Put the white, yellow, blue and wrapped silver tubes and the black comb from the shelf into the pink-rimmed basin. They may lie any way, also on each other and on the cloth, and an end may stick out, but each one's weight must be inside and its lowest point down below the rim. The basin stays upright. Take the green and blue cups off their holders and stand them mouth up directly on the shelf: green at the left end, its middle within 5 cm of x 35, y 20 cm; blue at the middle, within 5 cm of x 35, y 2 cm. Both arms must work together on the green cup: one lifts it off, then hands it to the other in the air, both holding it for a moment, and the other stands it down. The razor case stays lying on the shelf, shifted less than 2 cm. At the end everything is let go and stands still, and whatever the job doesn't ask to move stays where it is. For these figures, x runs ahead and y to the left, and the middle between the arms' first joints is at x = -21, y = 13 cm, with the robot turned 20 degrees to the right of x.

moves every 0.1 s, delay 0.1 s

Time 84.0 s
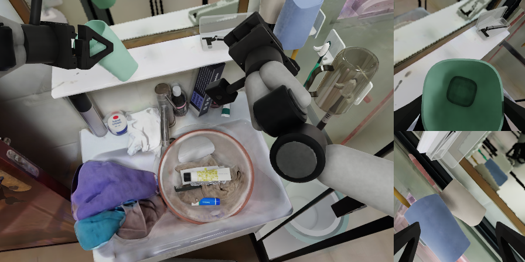C561 R526589354513534593430436533080e588577251 L449592351550562561586473457063e387558249

R510499503503506481500 L484495506498495511490
R511500503502506481500 L485496506497495511490e509490507
R510500503502506481500e498504506 L484496506497494512490e512486506
R510497502503506481500e499507505 L485495506498495512490
R513501503503507483500 L486493507499496511490
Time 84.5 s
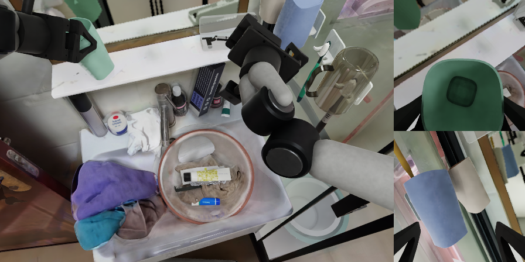C561 R531587355532520592416462538080e587575254 L440593354529573561594490468063e391555253

R515505504502507482500 L485502507499496510490
R514502504503506482500 L487506508500497509490
R512500503503505485500 L492509508501498505490
R509499502502504489500 L495510507
R507500501501504492500 L496511506500500501490e507494501
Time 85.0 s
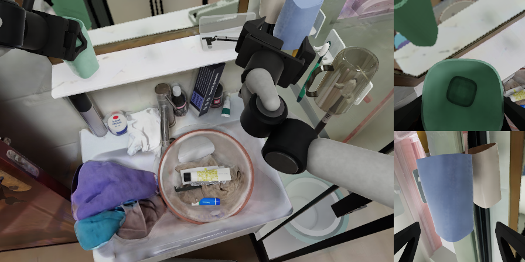C561 R537588357544505590412486544080e586577255 L433596358514577562596503473063e396550255

R506500501501503494500 L496510505e509492501
R505499501501502495500e501506500 L499504504501500501490
R504499501501502497500e501507500 L504493506503500500490
R504501501 L502500503
R504503502 L500504501e506493498
